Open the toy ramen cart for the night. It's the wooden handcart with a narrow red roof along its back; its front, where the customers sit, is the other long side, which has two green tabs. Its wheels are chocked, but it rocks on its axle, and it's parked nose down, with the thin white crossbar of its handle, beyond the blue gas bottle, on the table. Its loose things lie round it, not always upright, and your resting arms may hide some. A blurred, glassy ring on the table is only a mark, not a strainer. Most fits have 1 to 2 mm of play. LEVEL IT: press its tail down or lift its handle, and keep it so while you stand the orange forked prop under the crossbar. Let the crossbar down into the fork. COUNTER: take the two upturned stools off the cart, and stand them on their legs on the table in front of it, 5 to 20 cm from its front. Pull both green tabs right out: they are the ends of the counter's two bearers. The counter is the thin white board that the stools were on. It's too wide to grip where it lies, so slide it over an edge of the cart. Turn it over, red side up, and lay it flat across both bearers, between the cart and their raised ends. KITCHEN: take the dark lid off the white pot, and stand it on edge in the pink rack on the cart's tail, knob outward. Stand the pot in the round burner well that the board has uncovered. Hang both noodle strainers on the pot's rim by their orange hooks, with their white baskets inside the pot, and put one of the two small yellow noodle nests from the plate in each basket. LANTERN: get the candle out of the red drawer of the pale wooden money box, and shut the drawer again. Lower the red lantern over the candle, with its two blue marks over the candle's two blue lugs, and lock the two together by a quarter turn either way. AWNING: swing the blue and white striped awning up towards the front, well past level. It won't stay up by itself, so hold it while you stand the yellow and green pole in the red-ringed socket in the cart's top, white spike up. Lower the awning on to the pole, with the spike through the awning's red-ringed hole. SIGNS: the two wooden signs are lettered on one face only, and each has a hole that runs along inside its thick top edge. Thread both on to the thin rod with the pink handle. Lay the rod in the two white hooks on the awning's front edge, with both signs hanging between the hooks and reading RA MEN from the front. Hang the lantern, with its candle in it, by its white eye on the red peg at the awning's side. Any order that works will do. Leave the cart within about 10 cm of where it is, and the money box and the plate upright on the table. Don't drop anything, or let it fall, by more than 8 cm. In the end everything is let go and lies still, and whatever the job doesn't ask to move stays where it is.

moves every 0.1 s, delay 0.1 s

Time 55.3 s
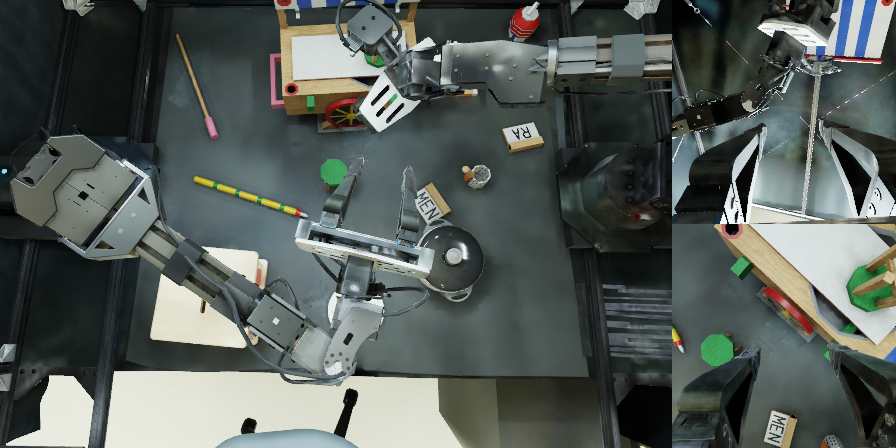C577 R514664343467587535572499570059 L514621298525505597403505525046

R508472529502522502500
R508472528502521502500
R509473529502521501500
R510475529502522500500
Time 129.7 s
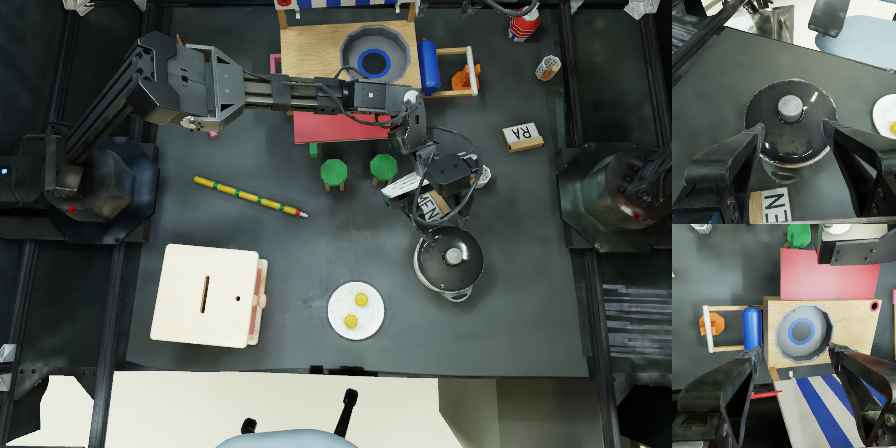C577 R536636358480595474404476488059 L545680288538551423410502457049

hold
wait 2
L503504494
L505507487500499501500
L506509485
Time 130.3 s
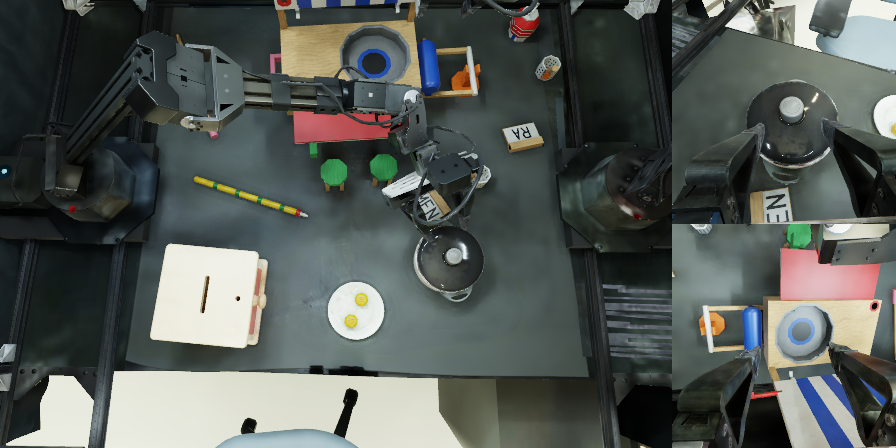C577 R536636358480595474404476488059 L546679288539551423410502456049

L505512484
L504516486
L504516490
L504516492
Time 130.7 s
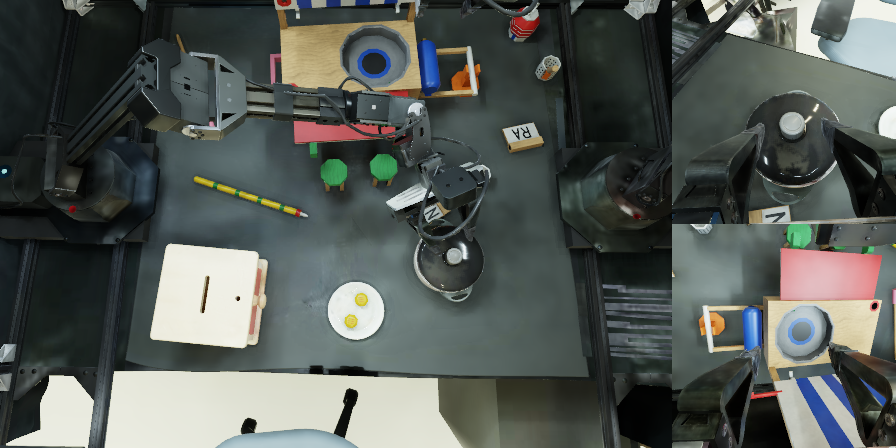C577 R536636358480595474404476488059 L547680283540551423410503456049

L503516491
L503515492
L503515491
L502515493
